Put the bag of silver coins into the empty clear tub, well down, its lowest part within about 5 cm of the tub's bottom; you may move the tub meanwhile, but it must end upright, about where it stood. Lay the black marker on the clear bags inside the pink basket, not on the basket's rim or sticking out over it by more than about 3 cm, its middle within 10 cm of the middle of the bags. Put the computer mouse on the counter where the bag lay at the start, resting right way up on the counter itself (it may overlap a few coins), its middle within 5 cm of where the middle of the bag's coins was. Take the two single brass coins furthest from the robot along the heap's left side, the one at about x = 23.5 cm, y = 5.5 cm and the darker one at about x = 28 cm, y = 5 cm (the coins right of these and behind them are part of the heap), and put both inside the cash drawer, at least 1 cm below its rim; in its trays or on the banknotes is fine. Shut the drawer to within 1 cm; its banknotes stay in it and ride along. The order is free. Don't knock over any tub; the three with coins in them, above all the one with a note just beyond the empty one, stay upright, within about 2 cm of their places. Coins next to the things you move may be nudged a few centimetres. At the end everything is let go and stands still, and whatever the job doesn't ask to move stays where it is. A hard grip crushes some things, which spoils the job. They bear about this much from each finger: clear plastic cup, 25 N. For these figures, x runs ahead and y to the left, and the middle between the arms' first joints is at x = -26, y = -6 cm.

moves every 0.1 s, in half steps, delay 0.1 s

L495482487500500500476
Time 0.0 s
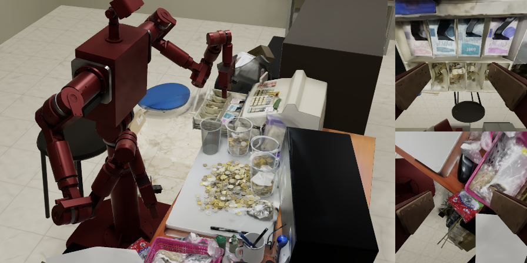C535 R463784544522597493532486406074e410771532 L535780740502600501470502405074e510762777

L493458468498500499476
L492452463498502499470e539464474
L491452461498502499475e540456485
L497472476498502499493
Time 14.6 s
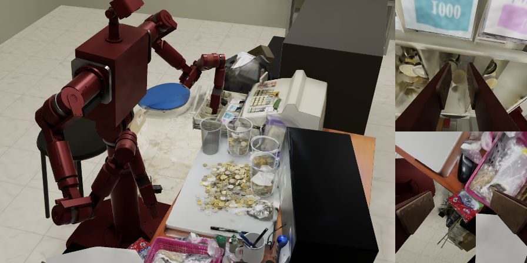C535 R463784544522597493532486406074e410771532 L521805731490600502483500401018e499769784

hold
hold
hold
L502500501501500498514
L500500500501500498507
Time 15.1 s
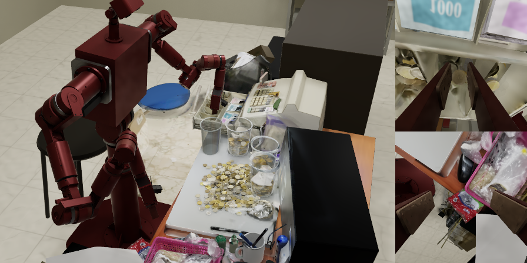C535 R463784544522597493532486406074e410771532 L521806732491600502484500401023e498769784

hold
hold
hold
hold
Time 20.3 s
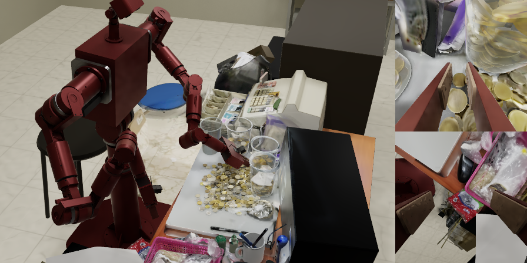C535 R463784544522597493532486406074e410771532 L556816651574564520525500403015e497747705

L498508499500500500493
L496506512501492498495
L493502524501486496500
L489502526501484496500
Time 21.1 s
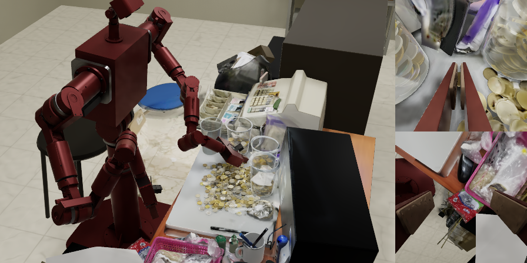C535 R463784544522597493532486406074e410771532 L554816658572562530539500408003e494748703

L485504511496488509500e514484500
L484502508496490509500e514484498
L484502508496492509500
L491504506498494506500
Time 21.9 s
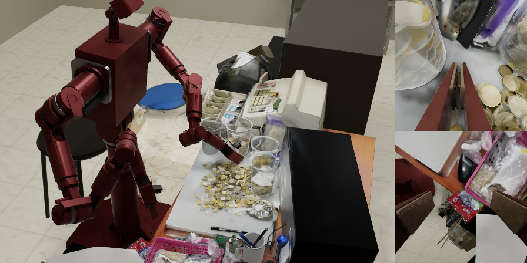C535 R463784544522597493532486406074e410771532 L550817661561571536551500414002e497745703

L489502502495494507500
L490504503498494506500
L494496501e513484499
L496488499e520480502
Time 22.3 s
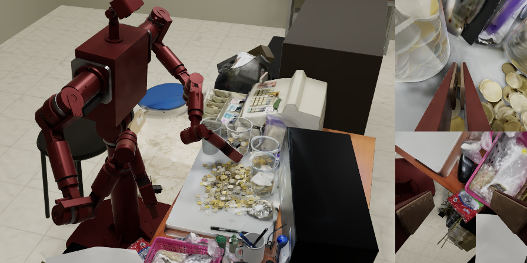C535 R463784544522597493532486406074e410771532 L547817661556574536554500416002e498744704

L498490499498500503500
L500498497495500507500
L498500496495500507500
L498500496495500507500
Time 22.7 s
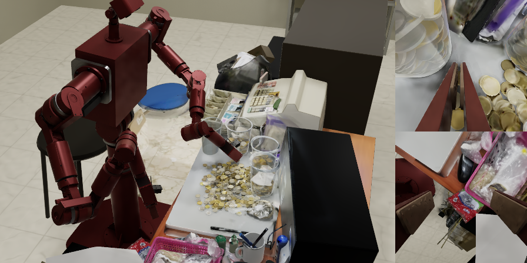C535 R463784544522597493532486406074e410771532 L546816661553577535554500416002e501742704

L498500496495500507500
L500500497497500505500
L500500497498500503526
L500500500499500502526
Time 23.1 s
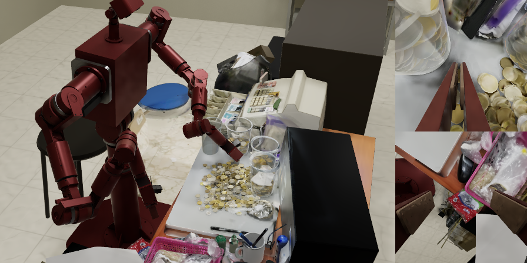C535 R463784544522597493532486406074e410771532 L546816660550580532554500416012e503741706

L500500500500500500505
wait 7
L500502500
L500504503
L500504503
L500504503
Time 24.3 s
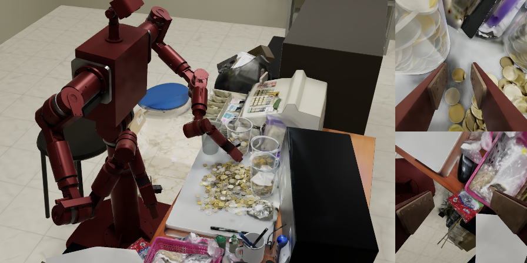C535 R463784544522597493532486406074e410771532 L546816660550581532554500416028e503741706

L500504500
L500504500
L500504500
L500506500
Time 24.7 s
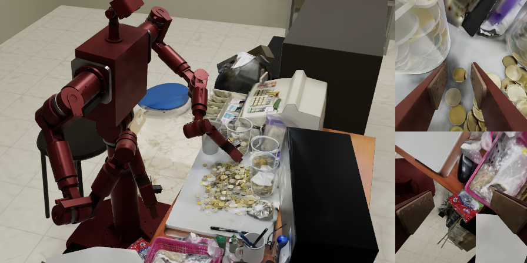C535 R463784544522597493532486406074e410771532 L546817660549581532554500416028e503742706

L500500500
L500500500
hold
L500500500
hold
L502500501
L503500502
L503500502
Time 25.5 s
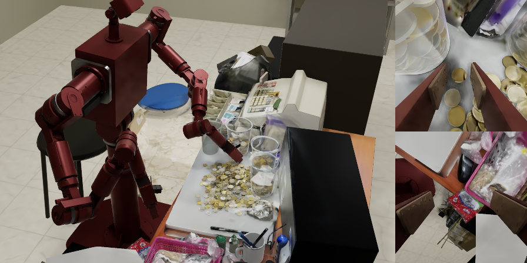C535 R463784544522597493532486406074e410771532 L546817660550581532554500416027e503742706

L503500502
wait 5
L500502500
L500502500500500500495
L500500500500500500495
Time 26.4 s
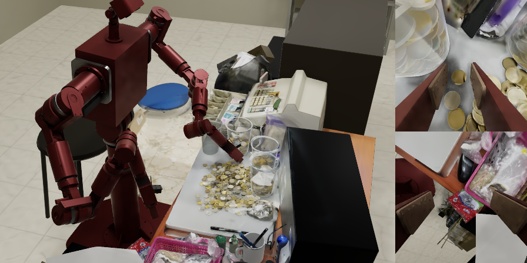C535 R463784544522597493532486406074e410771532 L547817660550581532554500416026e503742706

L500500500500500500491
L499502502500500500491
L500500500500500500491
L500500500500500500495
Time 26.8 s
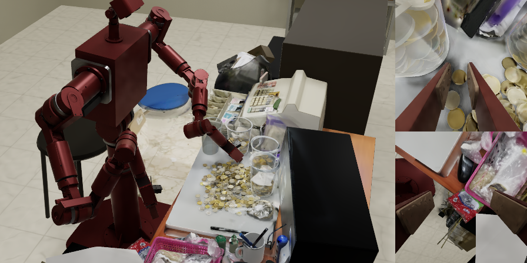C535 R463784544522597493532486406074e410771532 L547817660550581532554500416019e503742706

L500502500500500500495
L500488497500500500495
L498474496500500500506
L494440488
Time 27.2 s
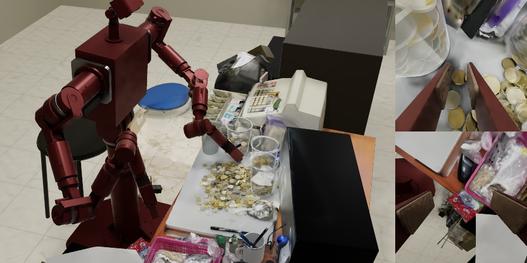C535 R463784544522597493532486406074e410771532 L547816660550581532554500416018e504741706

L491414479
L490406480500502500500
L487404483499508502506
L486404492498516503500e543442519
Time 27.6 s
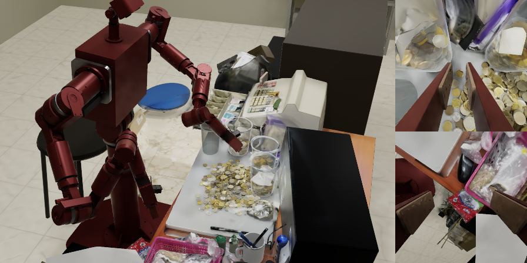C535 R463784544522597493532486406074e410771532 L544799657550581531553500415014e508733705

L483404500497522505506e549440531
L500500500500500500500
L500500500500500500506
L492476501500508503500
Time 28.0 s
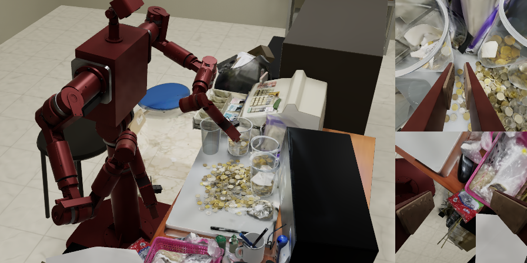C535 R463784544522597493532486406074e410771532 L542788656550583526546501411009e513726708

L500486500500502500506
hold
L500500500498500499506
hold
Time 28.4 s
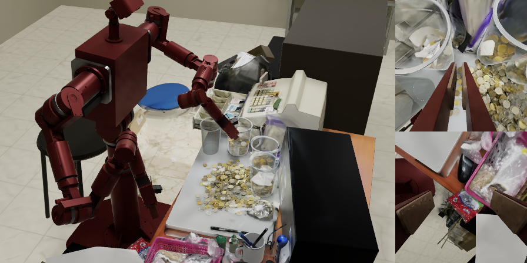C535 R463784544522597493532486406074e410771532 L541785656550583525544501410004e514725708

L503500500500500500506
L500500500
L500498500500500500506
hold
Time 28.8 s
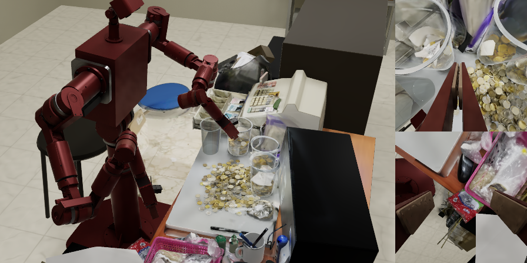C535 R463784544522597493532486406074e410771532 L541785656550583525544501410000e514725709

hold
L500500500500500500528
L500500500500500500528
L500500500500500500507
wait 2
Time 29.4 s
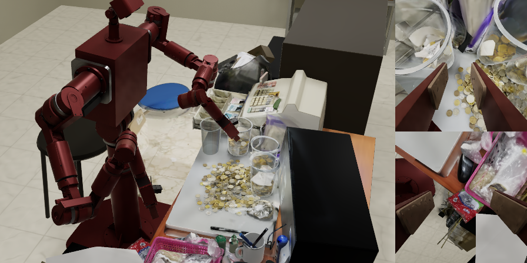C535 R463784544522597493532486406074e410771532 L541785656550583525544501410028e513726709

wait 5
L504518498500498500500e494512498
L512562497498492499500e477544494
L520608502498486499500e460574491
L520630514501486498500e445586490
L511620523505490496500e444576492
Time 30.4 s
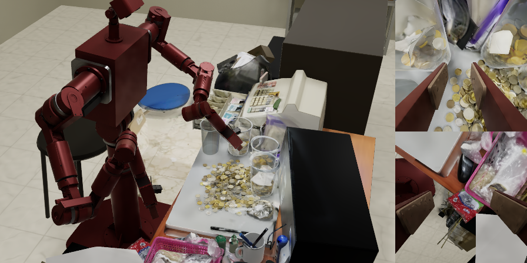C535 R463784544522597493532486406074e410771532 L545801657549583528551499414028e509735707

L504580522505494496500e459550495
L499532512e483520500
L499506502
hold
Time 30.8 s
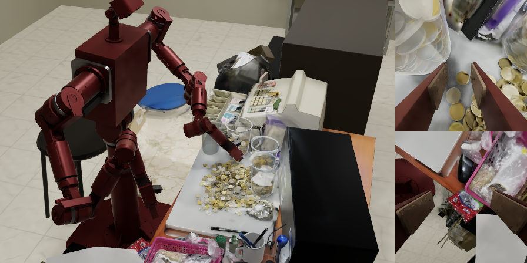C535 R463784544522597493532486406074e410771532 L546815660549581532554500416028e501744707

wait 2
L502506497500500500495
L505510493500500500495
L502510494500500500491
L500510497500500500491
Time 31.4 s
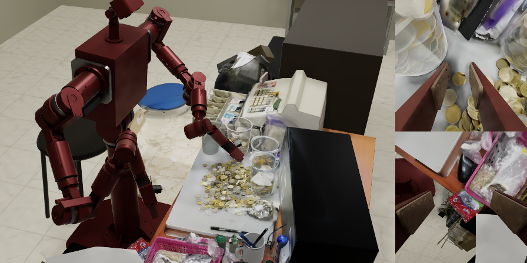C535 R463784544522597493532486406074e410771532 L547816659550581532554500416021e500744705

L498510499500500500491
L499508502500500500492
L499504502500500500494e512490501
L498504503499500502495e515488503
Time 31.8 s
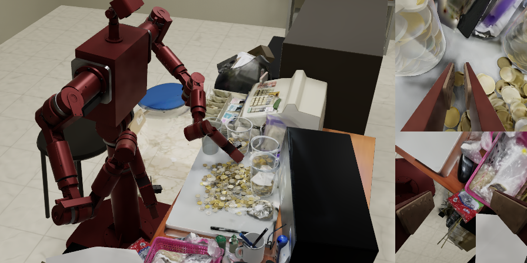C535 R463784544522597493532486406074e410771532 L547817659550580532554500416009e499744705

L495502507
L496502509
L497504508
L495504507
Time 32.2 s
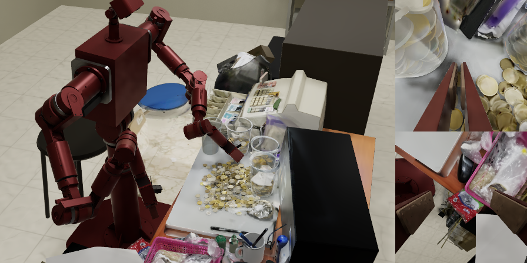C535 R463784544522597493532486406074e410771532 L547817660551580532554499416003e502743706

L497494505
L499486502
L498492499e508484496
L500498497e503484492
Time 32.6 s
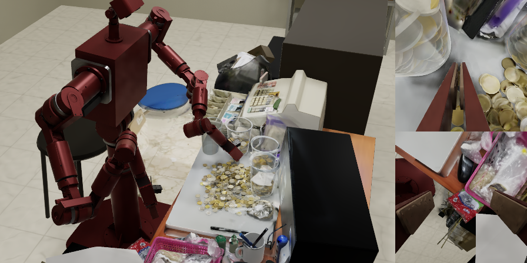C535 R463784544522597493532486406074e410771532 L546816661549581532554500416001e503743707

L501498496
L499498494
hold
L501500498500500500526
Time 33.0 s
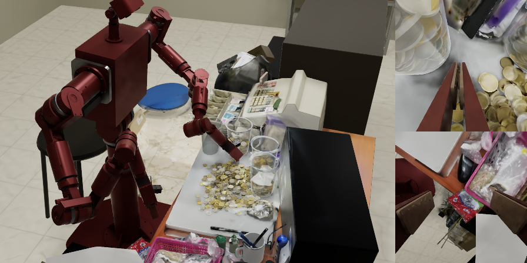C535 R463784544522597493532486406074e410771532 L546816660549581532554500416001e504741706

L500500500500500500526
L498500499500500500506
hold
hold
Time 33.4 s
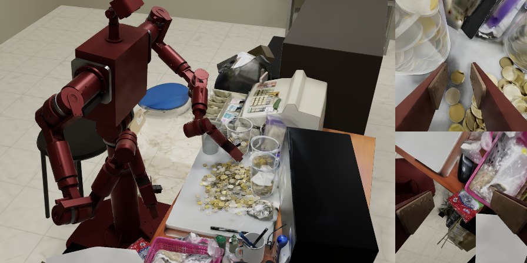C535 R463784544522597493532486406074e410771532 L546816660549581532554500416027e503741706

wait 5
L499502502
L499504502
L499502502
L498504503
L498504503
L497504500
L500504500
